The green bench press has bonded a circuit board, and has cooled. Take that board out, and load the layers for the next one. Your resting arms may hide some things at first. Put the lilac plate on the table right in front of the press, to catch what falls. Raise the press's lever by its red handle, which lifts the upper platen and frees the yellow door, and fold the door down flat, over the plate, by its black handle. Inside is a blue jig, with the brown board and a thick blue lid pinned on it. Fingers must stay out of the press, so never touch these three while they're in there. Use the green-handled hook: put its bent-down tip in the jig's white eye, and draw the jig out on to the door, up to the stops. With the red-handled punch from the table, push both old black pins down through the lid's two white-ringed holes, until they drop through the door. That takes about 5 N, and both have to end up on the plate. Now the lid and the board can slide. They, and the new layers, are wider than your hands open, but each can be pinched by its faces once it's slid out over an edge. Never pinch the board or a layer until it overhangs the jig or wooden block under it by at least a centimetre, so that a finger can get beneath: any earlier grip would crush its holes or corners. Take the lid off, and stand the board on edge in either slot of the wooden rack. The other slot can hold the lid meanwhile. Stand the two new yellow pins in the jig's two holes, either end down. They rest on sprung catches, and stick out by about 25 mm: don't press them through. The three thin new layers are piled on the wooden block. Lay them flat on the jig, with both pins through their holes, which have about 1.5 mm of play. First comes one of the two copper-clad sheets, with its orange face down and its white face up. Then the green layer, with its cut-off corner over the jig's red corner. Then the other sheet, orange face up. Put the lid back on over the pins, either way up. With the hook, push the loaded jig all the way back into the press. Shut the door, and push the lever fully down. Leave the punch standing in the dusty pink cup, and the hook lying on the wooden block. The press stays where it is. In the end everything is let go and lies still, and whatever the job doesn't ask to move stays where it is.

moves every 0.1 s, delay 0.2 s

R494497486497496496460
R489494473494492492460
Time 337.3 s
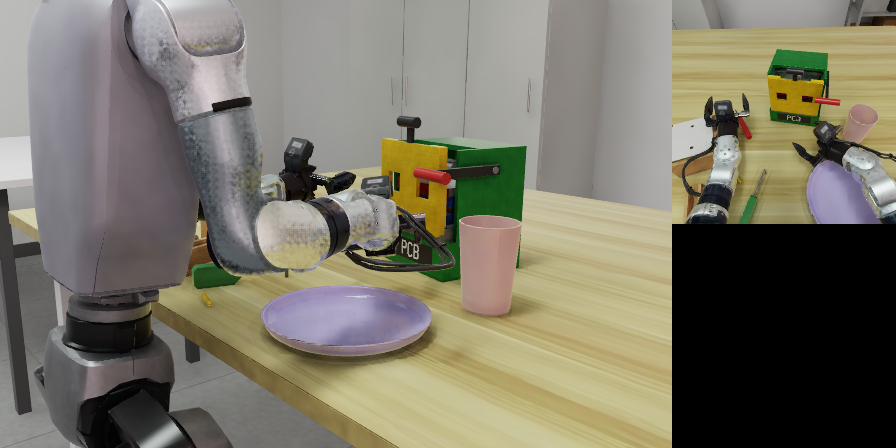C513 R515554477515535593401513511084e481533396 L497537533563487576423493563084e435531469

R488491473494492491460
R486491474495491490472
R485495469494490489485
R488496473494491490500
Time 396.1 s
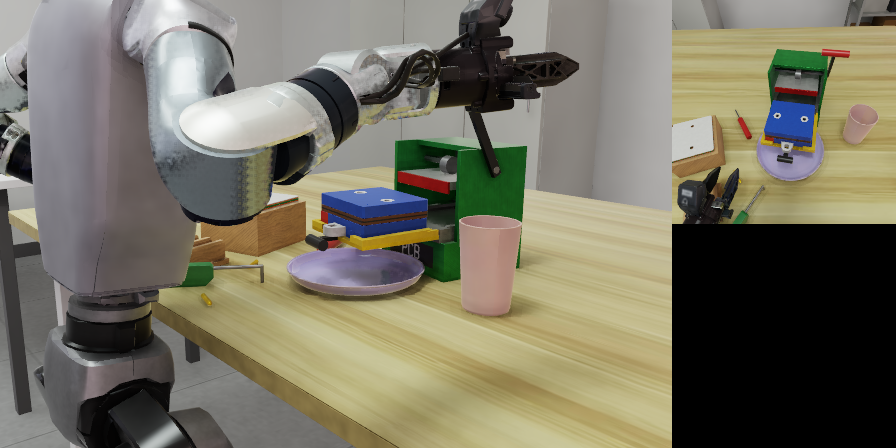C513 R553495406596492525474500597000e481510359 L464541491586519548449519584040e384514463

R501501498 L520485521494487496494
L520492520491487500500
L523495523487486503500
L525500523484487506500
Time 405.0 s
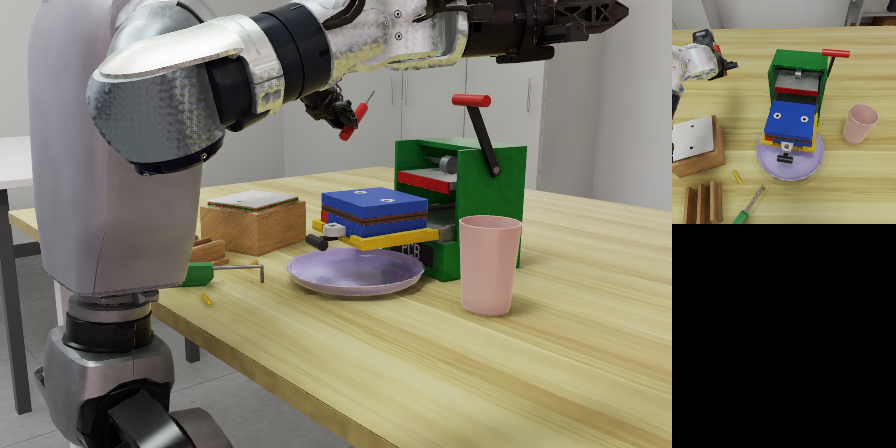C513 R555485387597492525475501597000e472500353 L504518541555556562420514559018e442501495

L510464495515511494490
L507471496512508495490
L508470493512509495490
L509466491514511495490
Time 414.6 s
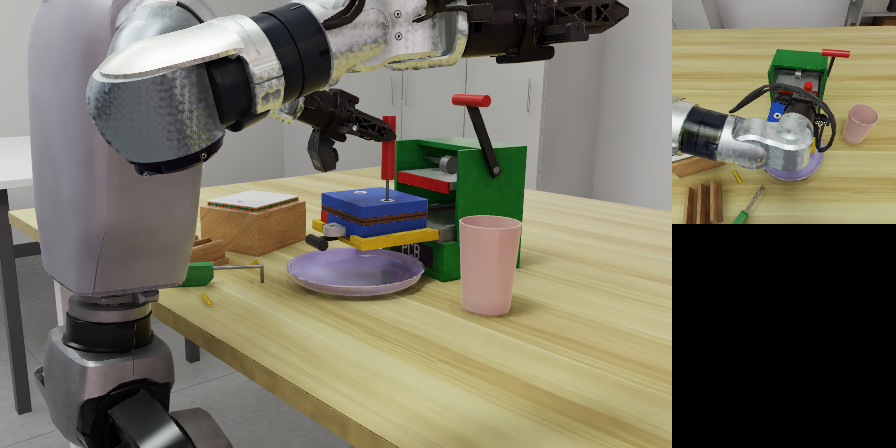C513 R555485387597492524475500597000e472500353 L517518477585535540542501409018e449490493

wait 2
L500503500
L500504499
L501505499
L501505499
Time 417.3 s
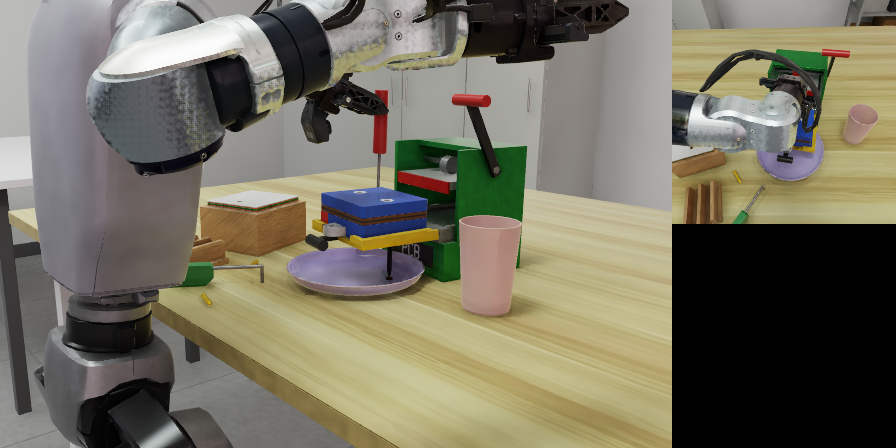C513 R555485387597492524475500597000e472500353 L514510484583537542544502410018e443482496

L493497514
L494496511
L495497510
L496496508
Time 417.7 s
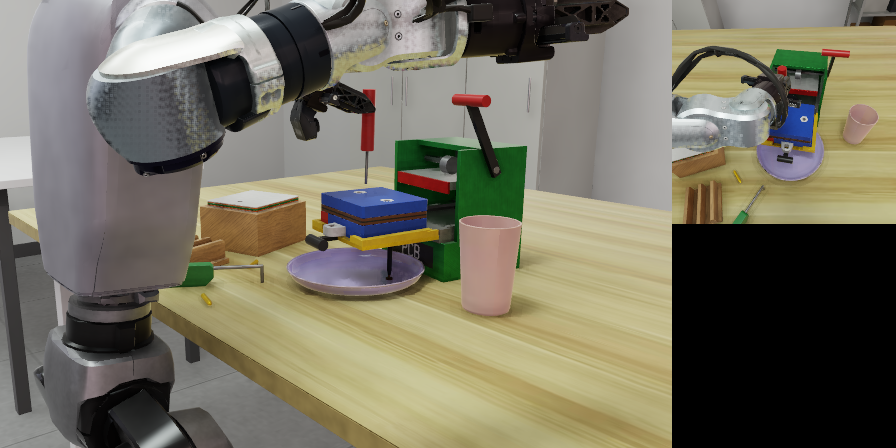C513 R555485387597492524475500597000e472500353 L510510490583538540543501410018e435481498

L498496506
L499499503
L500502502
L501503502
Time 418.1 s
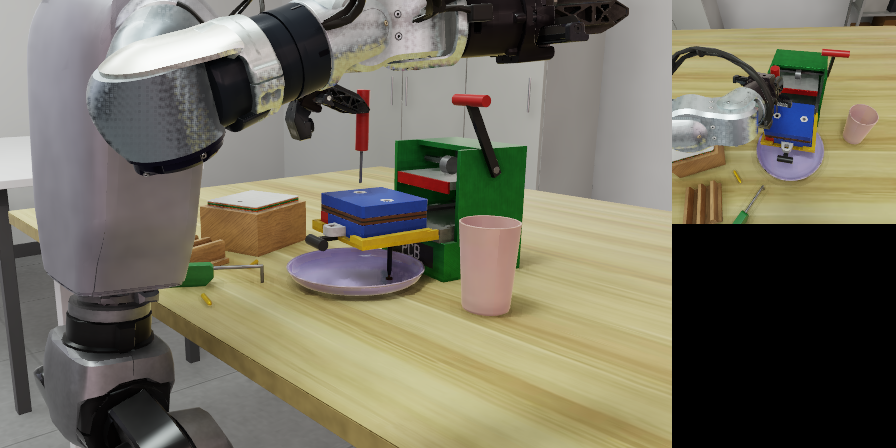C513 R555485387597492524475500597000e472500353 L508510493584538540543501410018e432481499

L502501501
L502498500
L501496500
L501495501
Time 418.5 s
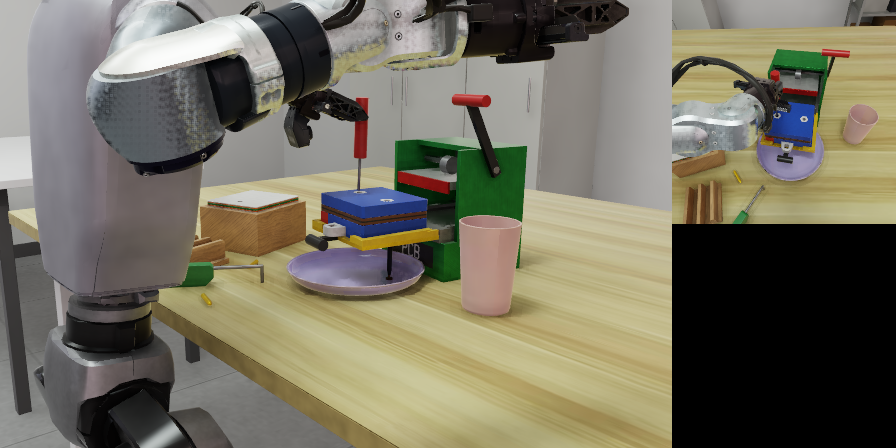C513 R555485387597492524475500597000e472500353 L508513493584538539542502409018e432482499

L501495501
L501495501
L501495501
L501495501
L501496501
L501497500
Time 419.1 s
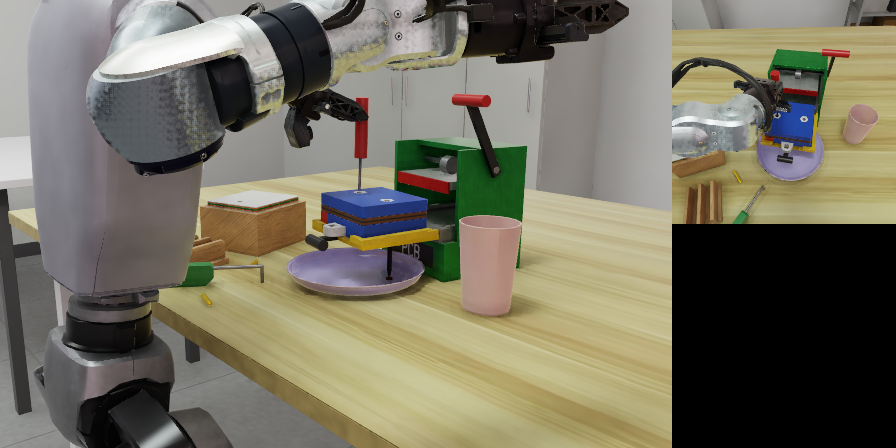C513 R555485387597492524475500597000e472500353 L508513493584538539542501409018e432482499

L501497500
L501498500
hold
hold
hold
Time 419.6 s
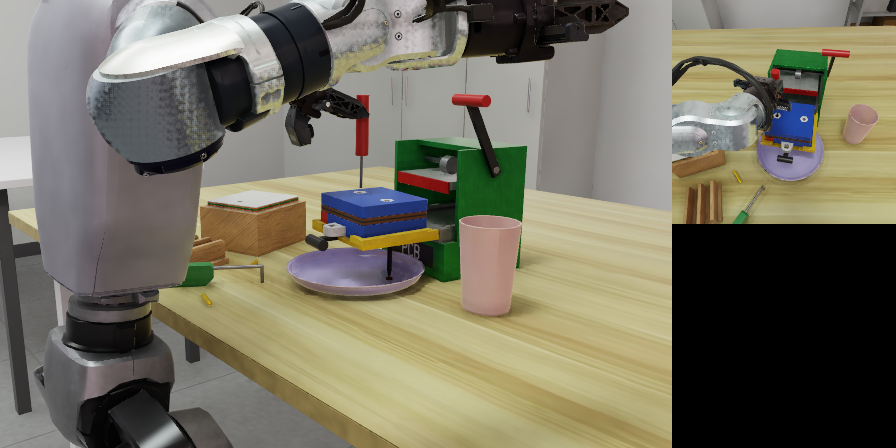C513 R555485387597492524475500597000e472500353 L508512493584537539542501409018e432482499

L499502500
L498503500
L498505500
L498507501
L498508501
L498509500
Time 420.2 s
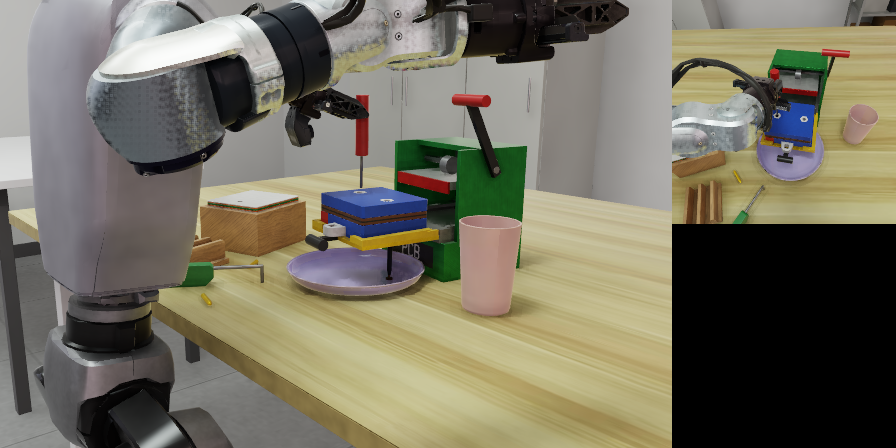C513 R555485387597492524475500597000e472500353 L508512493585536540542501409018e432483499

L498509499
L498509499
L498509499
L498511499
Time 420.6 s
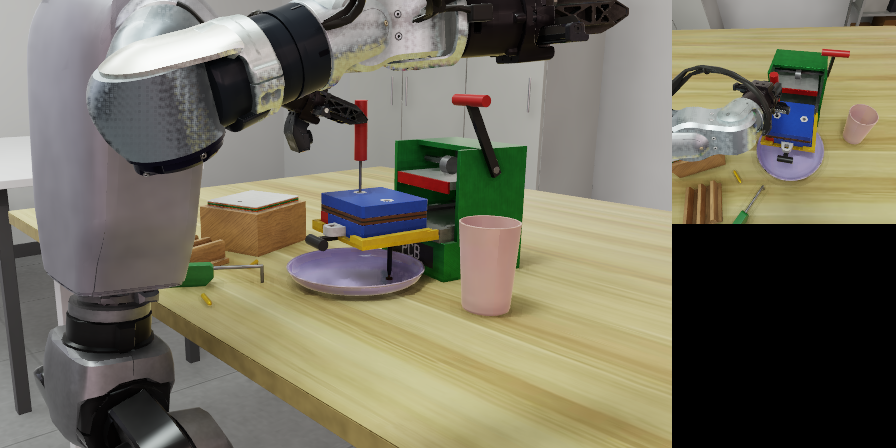C513 R555485387597492524475500597000e472500353 L508514493585535540542501409018e432484499

L498513499
L498515499500500503490
L498517498500500504490
L498519498499500505490
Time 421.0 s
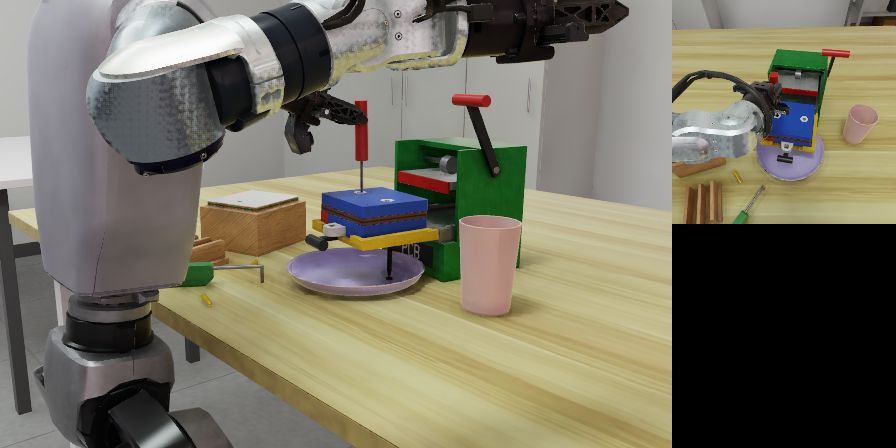C513 R555485387597492524475500597000e472500353 L508514494585533540543500410018e432485499

L497519498499501505490
L496518498499501506490
L496517497499501506490
L495517497499501506490
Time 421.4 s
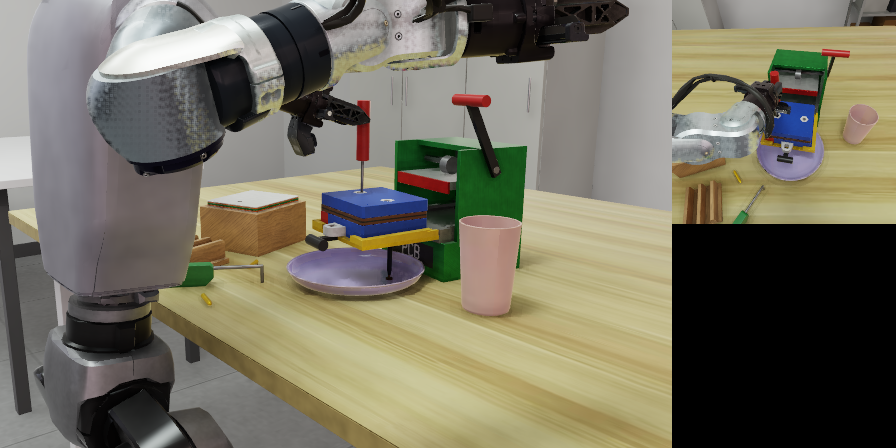C513 R555485387597492524475500597000e472500353 L509514494586531541544500410018e433486499

L496517497499501506490
L495517497499501506490
L495517497499501506490
L495517497499501506490
L496517498499501506490
L496512498499500505490
L497507498499500504490
L497503498499500503490
L498499500500500502490
L499494500500499500490
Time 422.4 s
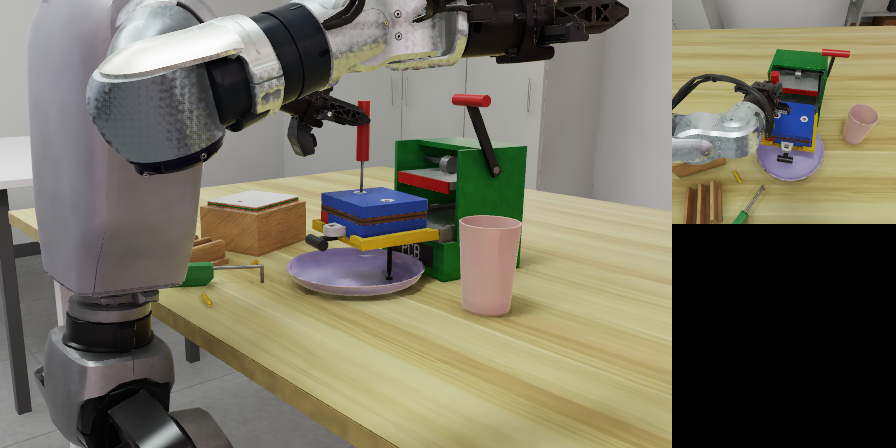C513 R555485387597492524475500597000e472500353 L509514494586531541543501410018e433486499

L500490500500499498490
L500493500
L500497500
hold
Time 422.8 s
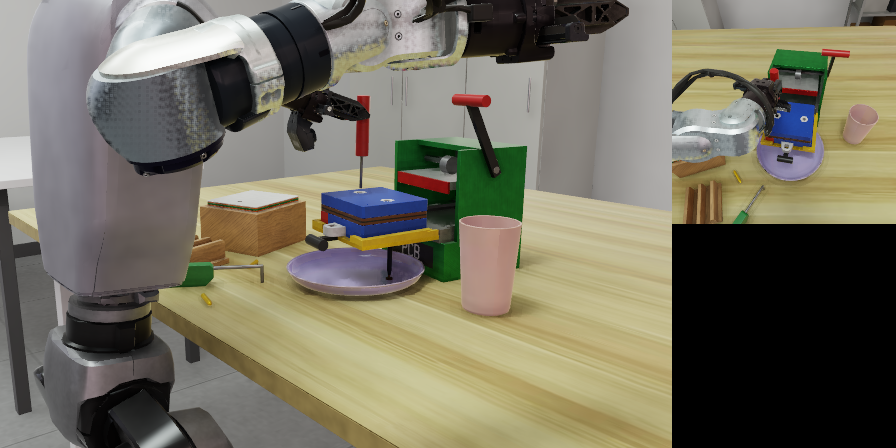C513 R555485387597492524475500597000e472500353 L509512494585530542544501410018e432485499

hold
hold
hold
L498502500
L497503499
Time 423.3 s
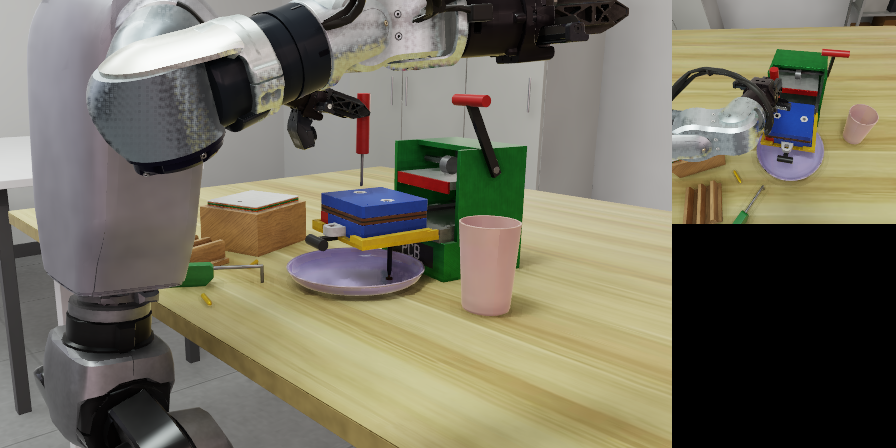C513 R555485387597492524475500597000e472500353 L509511494586530542544500410018e432484499

L497505499
L497506499
L498507500
L498508499
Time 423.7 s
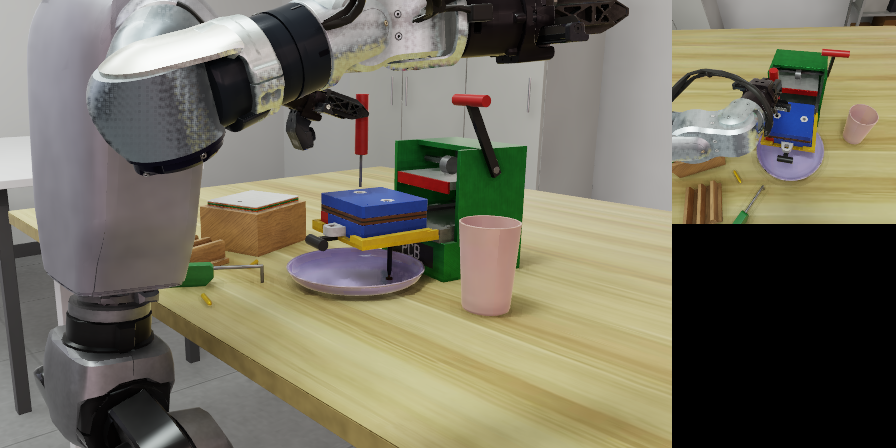C513 R555485387597492524475500597000e472500353 L508512494586530542544500410018e432485499

L499508499
L499508499
L499508499
L498509500
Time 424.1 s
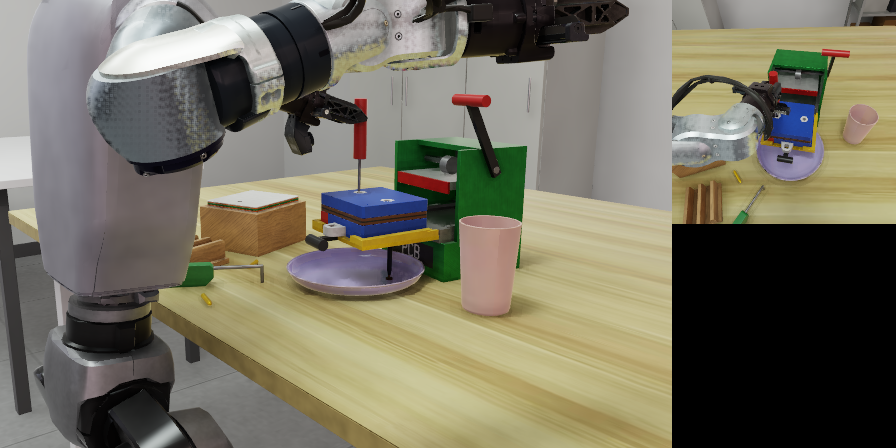C513 R555485387597492524475500597000e472500353 L508513494586530542544500410018e432486499

L498509499
L497511499
L498513499
L498514499
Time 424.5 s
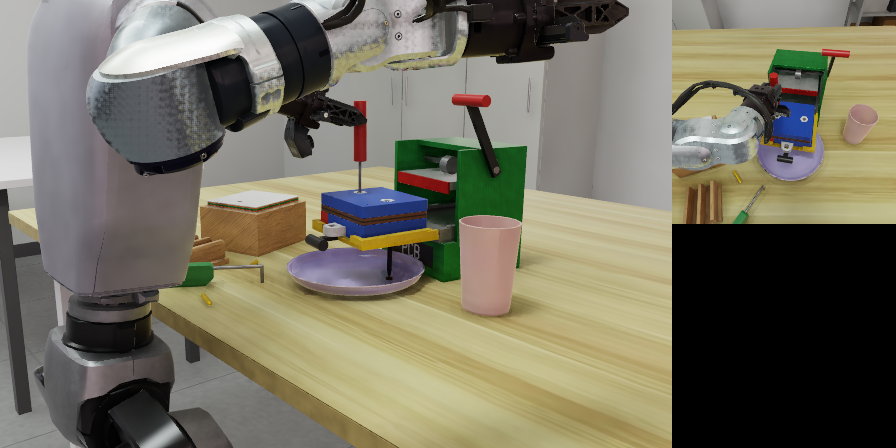C513 R555485387597492524475500597000e472500353 L507514493586529542544499410018e432487499

L499514499
L499514499
L499512499
L499508499
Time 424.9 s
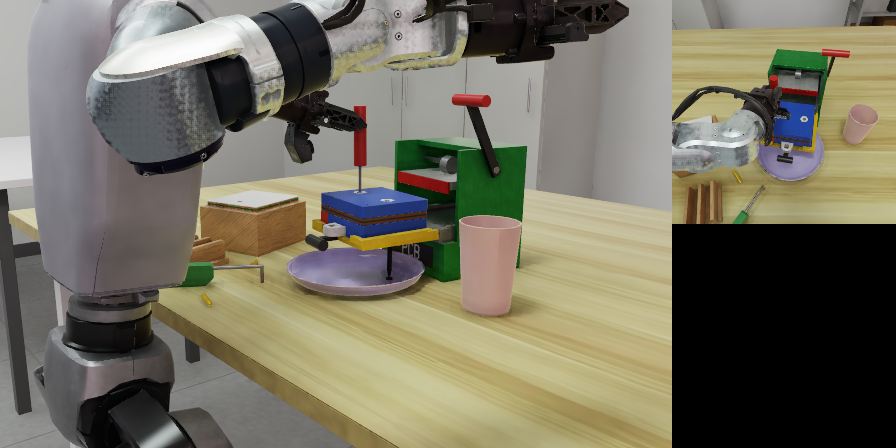C513 R555485387597492524475500597000e472500353 L507516493586529542544499410018e432488499

L498507499
L498507499
L498507499
L499505499
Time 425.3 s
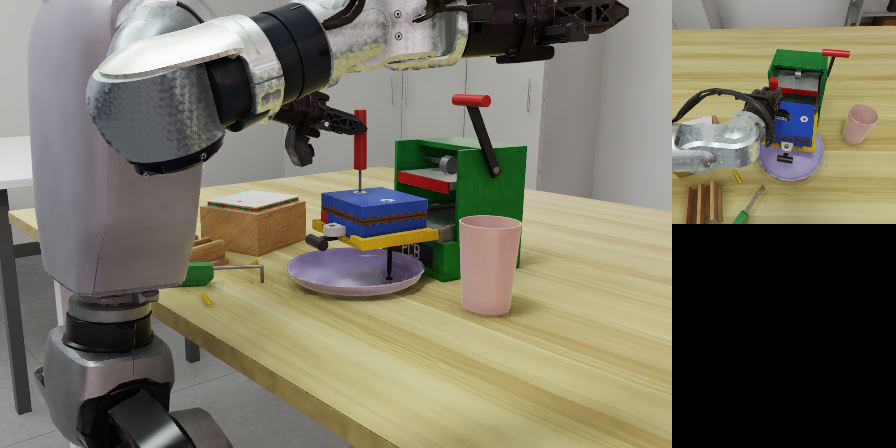C513 R555485387597492524475500597000e472500353 L508517493586529542544499410018e432489499

L499504499
L499503500
hold
hold
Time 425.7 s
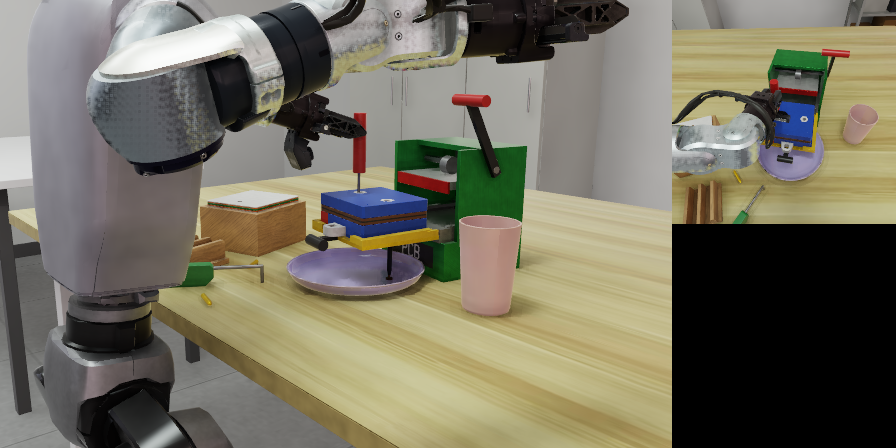C513 R555485387597492524475500597000e472500353 L507518494586530542544500410018e433489499

hold
L500502500
L501504500501500500490
L501506500
L501506500
L501505500
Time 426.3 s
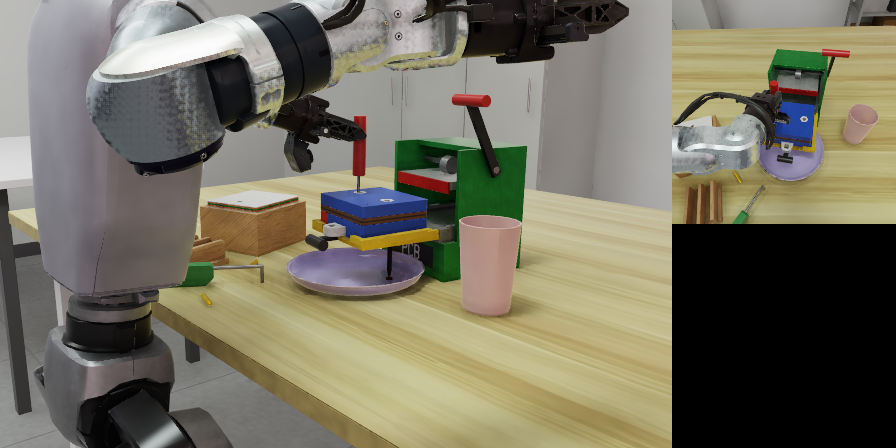C513 R555485387597492524475500597000e472500353 L507520493586530542544501410018e433490499

L501507500
L501504500
L501504500
L500505500
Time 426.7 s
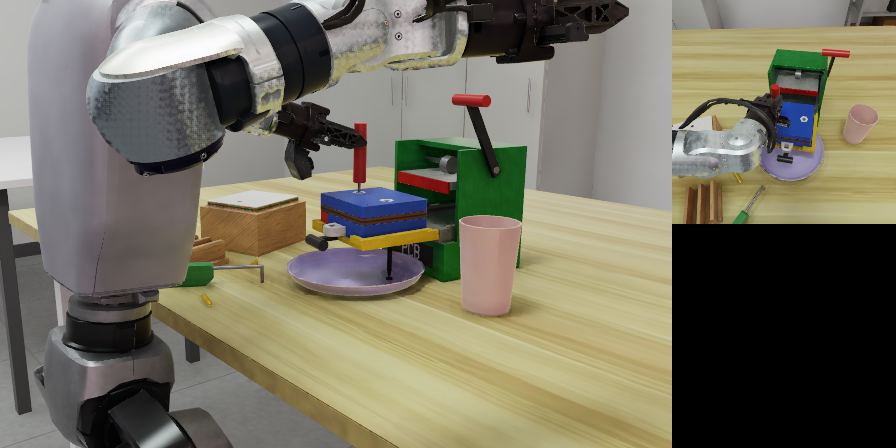C513 R555485387597492524475500597000e472500353 L508522493586530542544501410018e433492499

L500507500
L500507501
L500504500
hold
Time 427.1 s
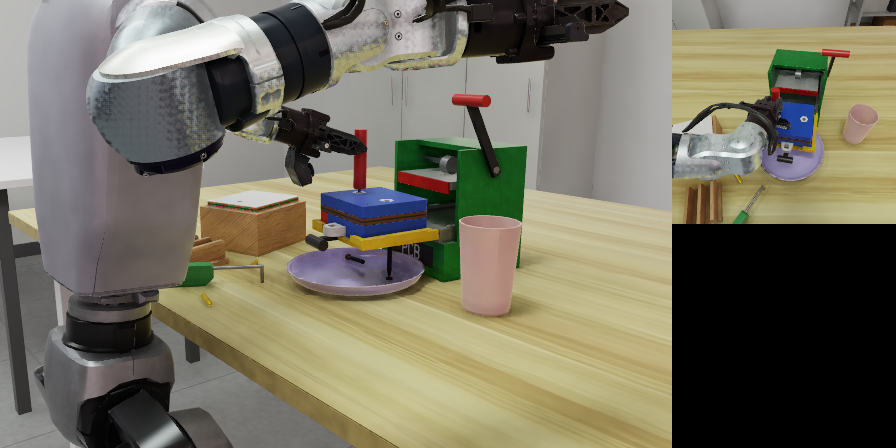C513 R555485387597492524475500597000e472500353 L508524493586530542544501410018e434493499

hold
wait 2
L501490500
L501481500
L501472500
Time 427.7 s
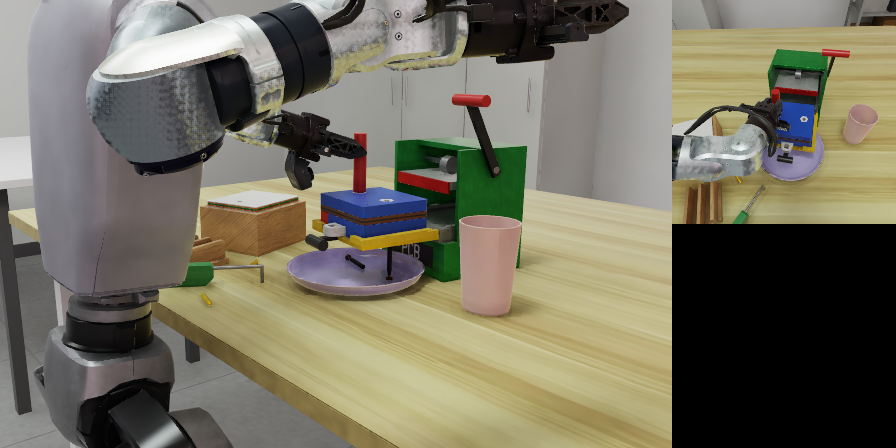C513 R555485387597492524475500597000e472500353 L508525493586530542544501410018e434493499

L501469500
L502464499
L503460498
L515469490500505498490
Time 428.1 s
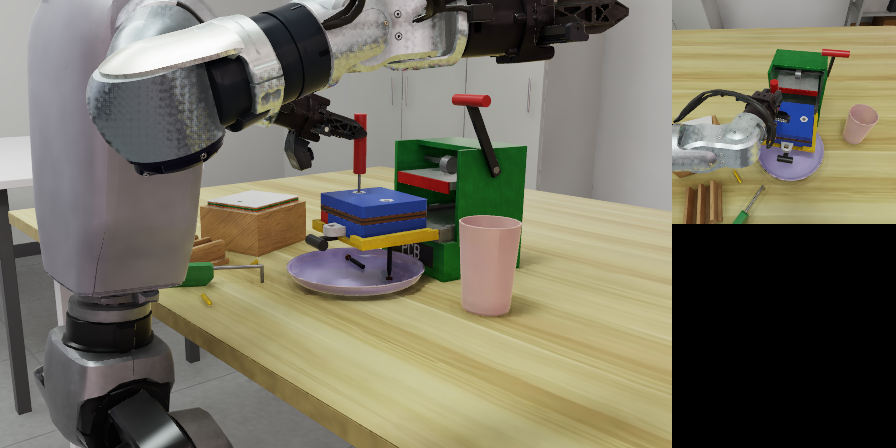C513 R555485387597492524475500597000e472500353 L508517494585530543544502410018e433488499

L526482481501510498490
L535489477502512497490
L525489488501507496490
L525489486501507496490
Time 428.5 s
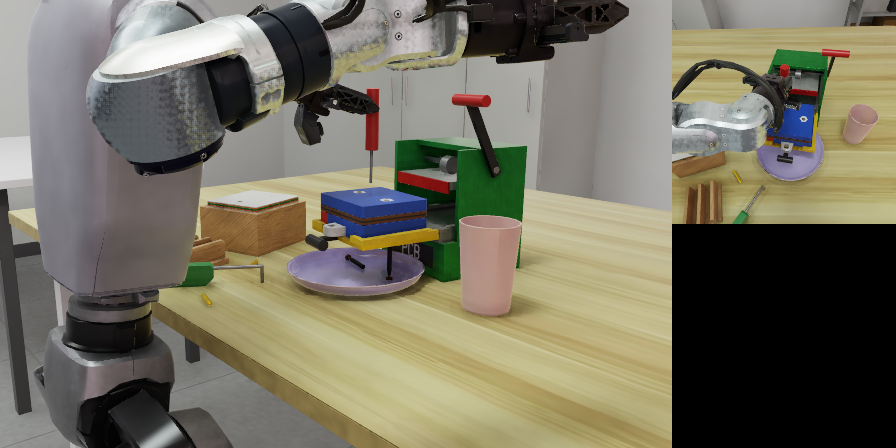C513 R555485387597492524475500597000e472500353 L513509488589530536536503407018e436483498

L528489481501508496490
L534488474501511496490
L524488485501507496490
L522488483500507497490
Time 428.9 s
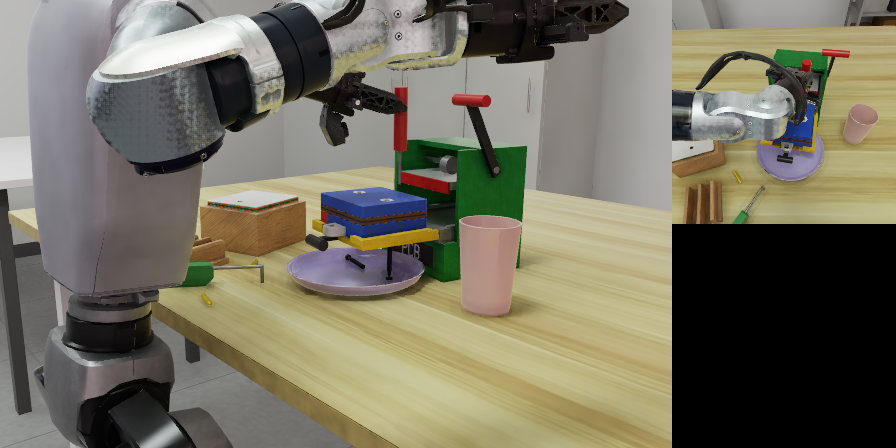C513 R555485387597492524475500597000e472500353 L522509481592528526526504404018e444484496

L524489477500508497490
L529489469500511497490e522504486
L521489481500507497490e514504490
L520488480499506497490
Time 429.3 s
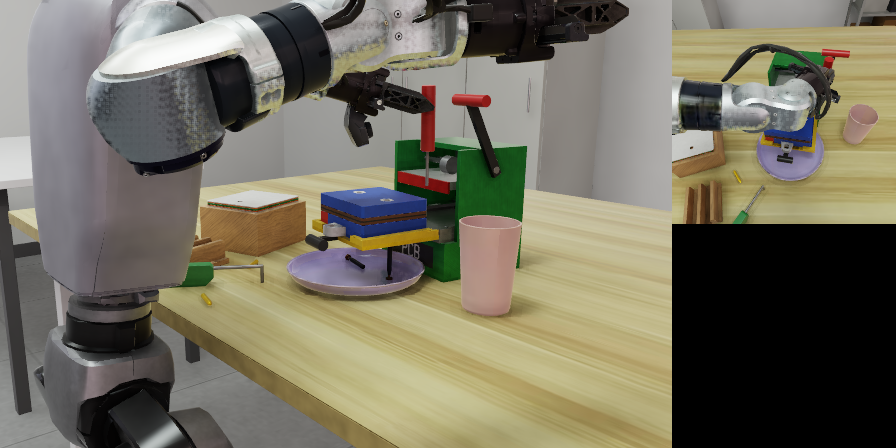C513 R555485387597492524475500597000e472500353 L531508473595527516515504401018e451484492

L521489474499508498490
L524491466499510498490
L517490480499506498490
L514493481498505499490
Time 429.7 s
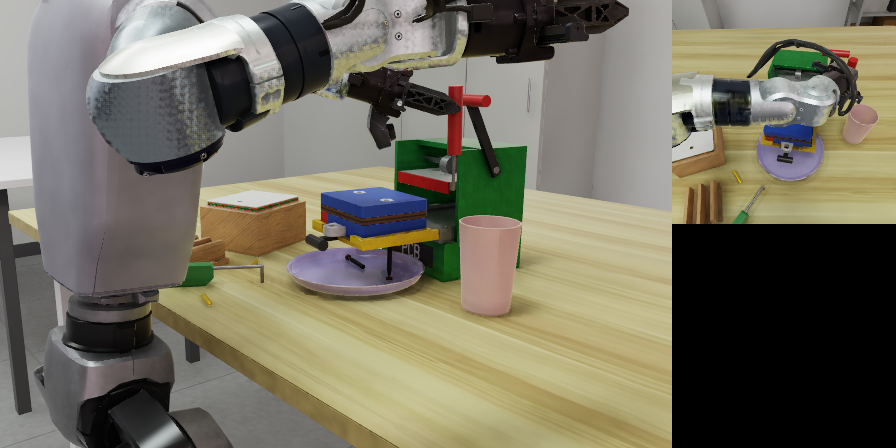C513 R555485387597492524475500597000e472500353 L538508463596527506505505400018e457486488

L512494480498505499490
L512494477498506499490
L511493483498505499490
L509493486498504499490
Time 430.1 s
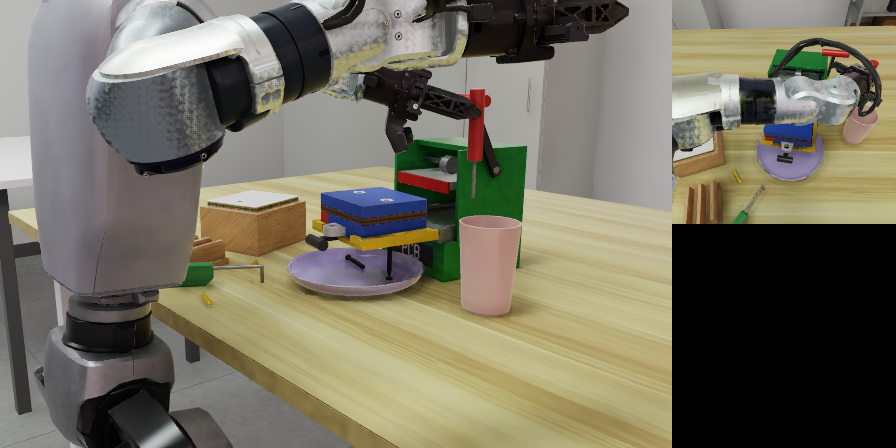C513 R555485387597492524475500597000e472500353 L542509455596529498497504400018e461486483

L508493488498503499490
L506492492498502498490
L504494496
L503496498
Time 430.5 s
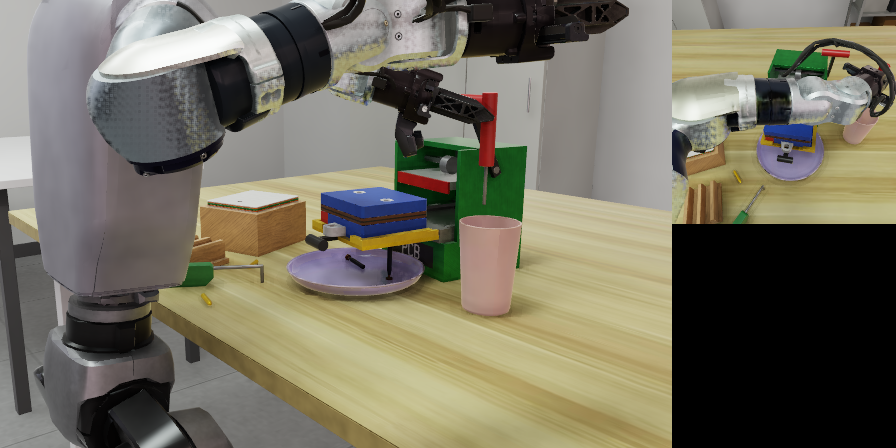C513 R555485387597492524475500597000e472500353 L545510450595530493492503400018e464487479

L502499498
L502500498
L502501498
L502498498
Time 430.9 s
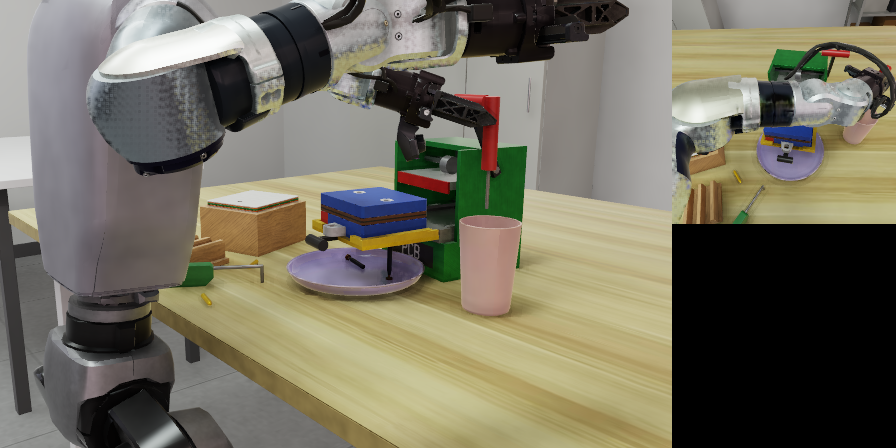C513 R555485387597492524475500597000e472500353 L545511450595530493492502400018e464488479

L502495499
L502493499
L502493499
L502493499
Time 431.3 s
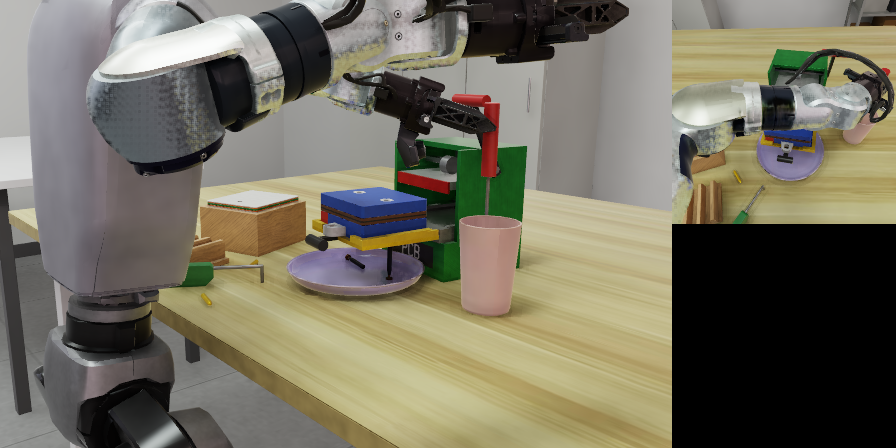C513 R555485387597492524475500597000e472500353 L545513450595530493492502400018e464489479

L502493499
L502494499
L501495499
L501496499
L501497499
hold
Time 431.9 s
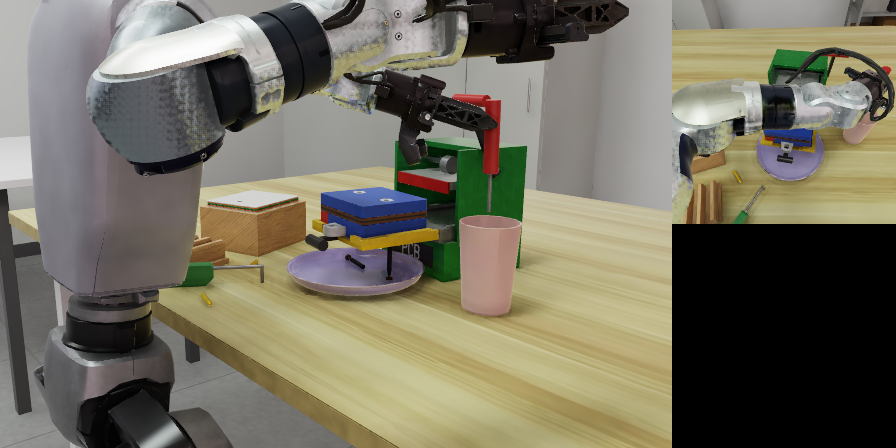C513 R555485387597492524475500597000e472500353 L545512449596528492492502400018e464489479

hold
hold
L499512500
L498525500
L498537501
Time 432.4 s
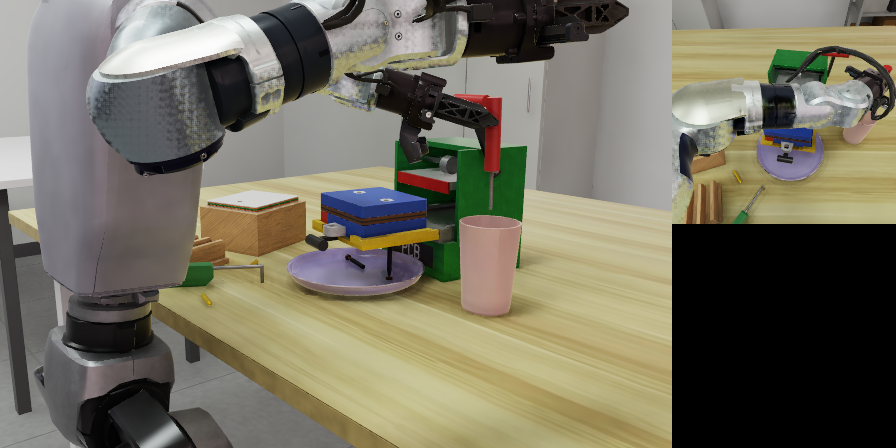C513 R555485387597492524475500597000e472500353 L546511449596528492492501400018e464489478

L499542501
L500528502
L500525503
L500526502
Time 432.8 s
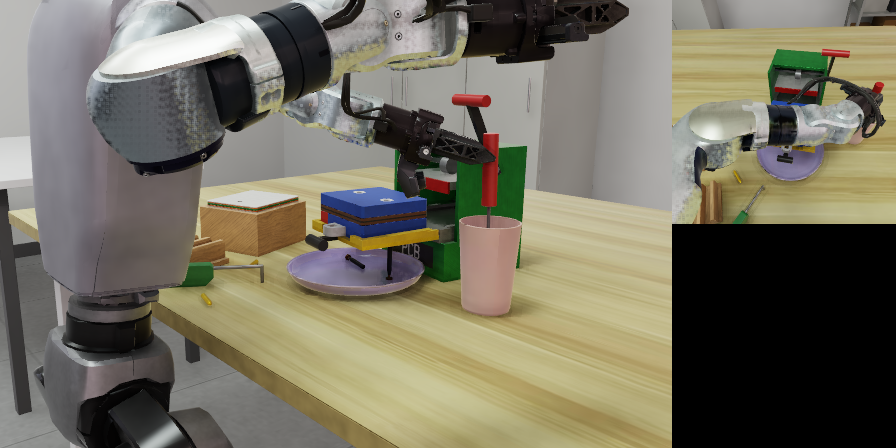C513 R555485387597492524475500597000e472500353 L545523449596528492491500400018e464496477

L499529501
L499518502
L499516502
L499516500
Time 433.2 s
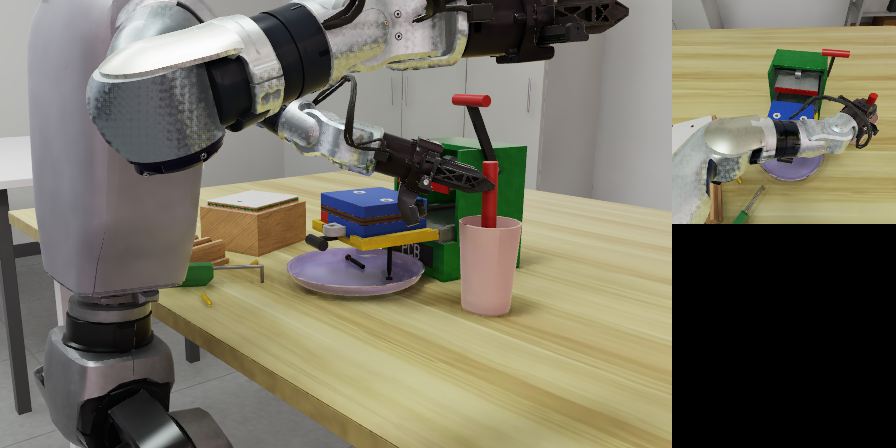C513 R555485387597492524475500597000e472500353 L545531449596527492492500400018e464502474

L499518501
L498515500
L498514500
L498512499
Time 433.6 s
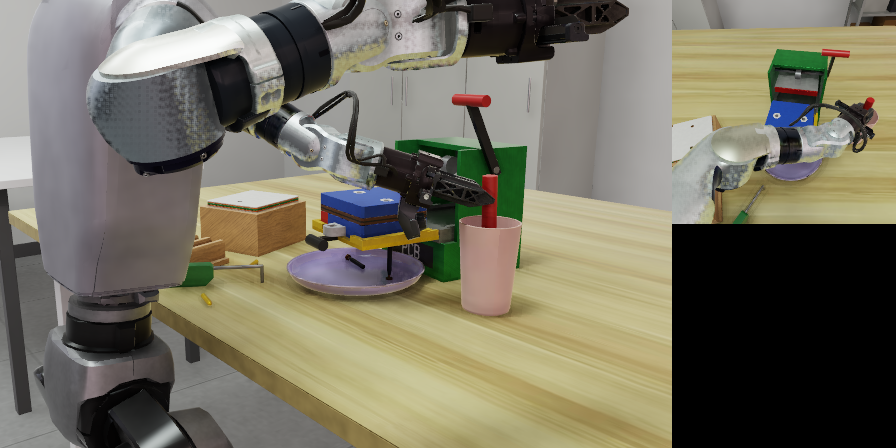C513 R555485387597492524475500597000e472500353 L546535449596527493492500400018e464504472

L498513499
L498513498
L498511499
L498507499
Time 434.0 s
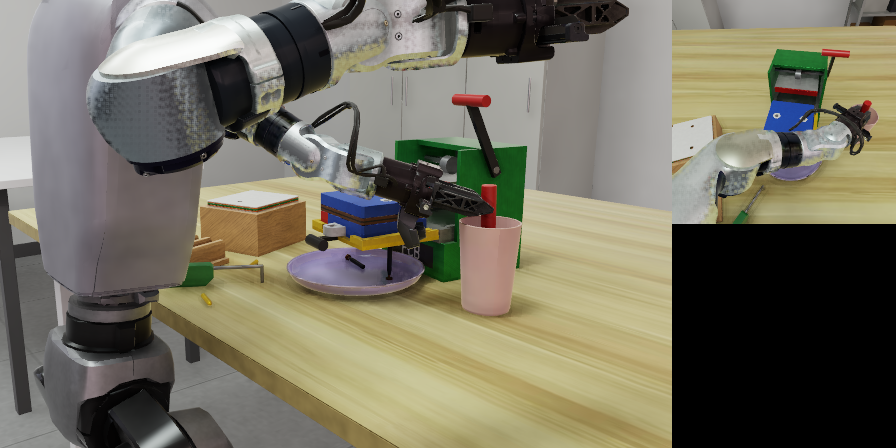C513 R555485387597492524475500597000e472500353 L546538450596527493493500400018e464506471

L498506498
L497506498
L497506498
L497505497
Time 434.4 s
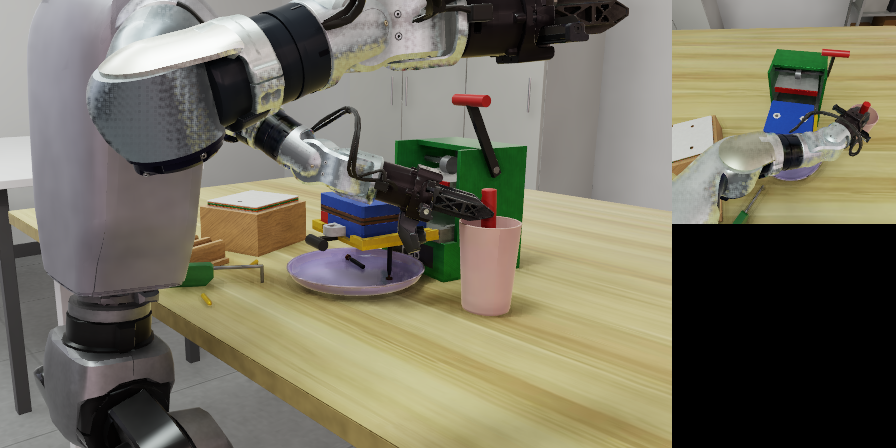C513 R555485387597492524475500597000e472500353 L546539450596527493493501400018e464507470

L498504499
L499502499
hold
hold
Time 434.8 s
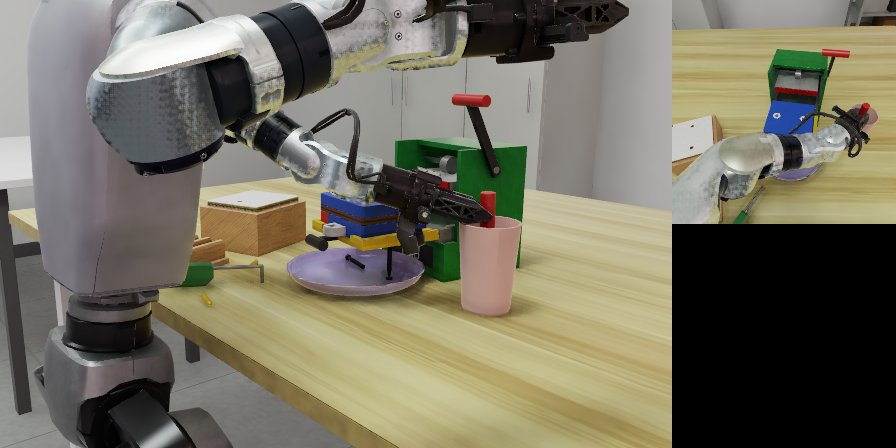C513 R555485387597492524475500597000e472500353 L545540450596527493492501400018e463507470

L500502499500500501518
L500501499500500501518
L496486502500500501514
L492470501
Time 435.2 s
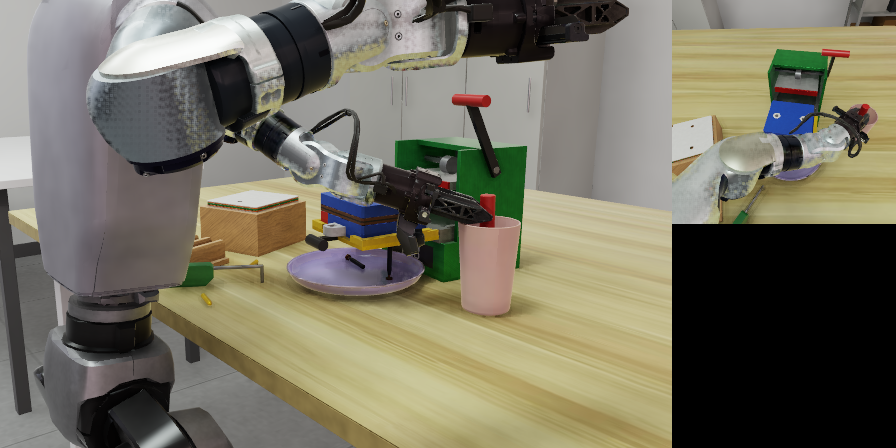C513 R555485387597492524475500597000e472500353 L545540450596527493492501400027e463507471

L483465504492499498500
L476469504484499495500
L473475508479499493500
L474477508477499491500
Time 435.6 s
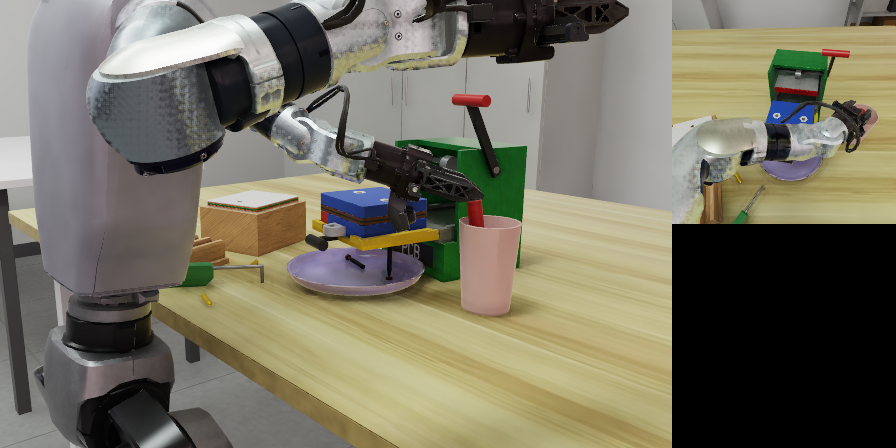C513 R555485387597492524475500597000e472500353 L541532453596527493493499400035e461502478

L475478510477499491500
L476477511477499490500
L476475512477499489500
L475476513477499489500
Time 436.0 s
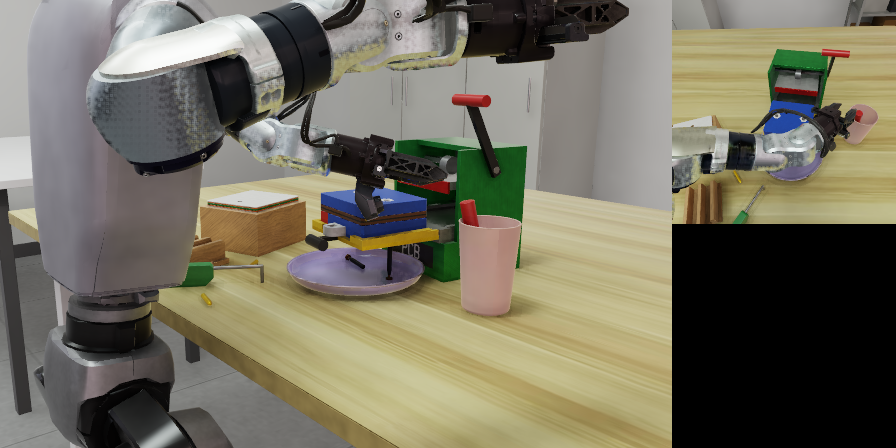C513 R555485387597492524475500597000e472500353 L531528458598519491496475403035e451505488

L475476514477498490492
L475476515477498490492
L476476515477498490495
L475477516478498490500
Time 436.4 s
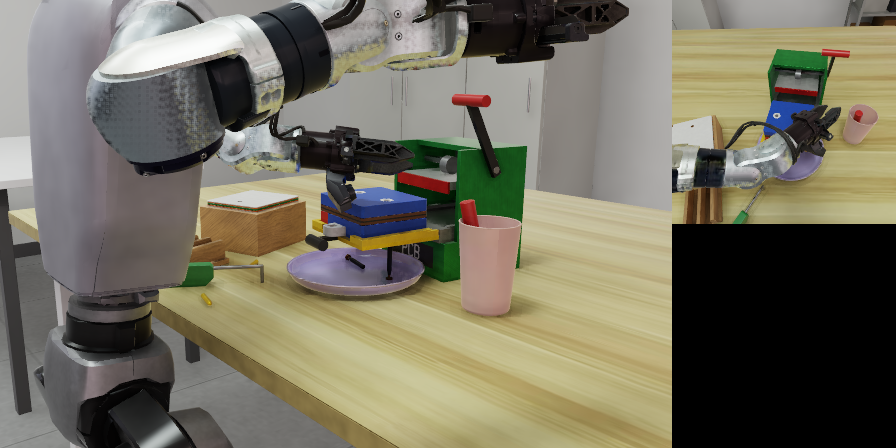C513 R555485387597492524475500597000e472500353 L521524464599508490495451413030e440508492

L475477516478497490500
L474477517478497490500
L474478518478497490500
L474479519478497490500
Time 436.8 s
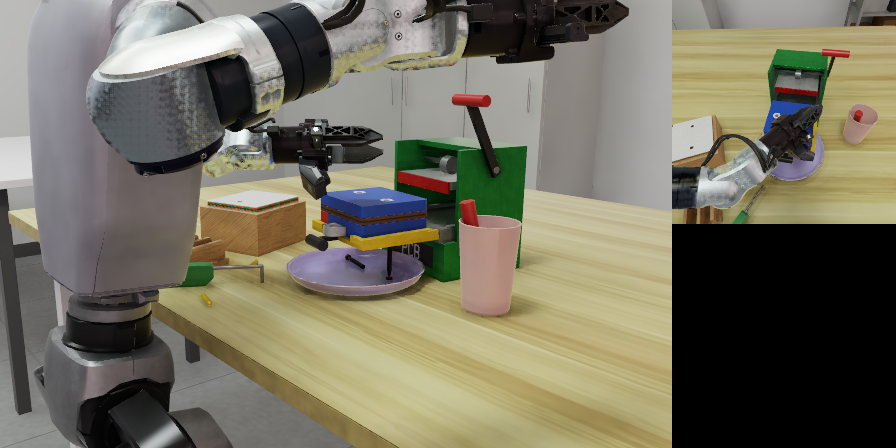C513 R555485387597492524475500597000e472500353 L512519470600497493493430429027e430509494

L474483519478497491500
L473486519478497491500
L473494520478495493500
L474500521478494494500
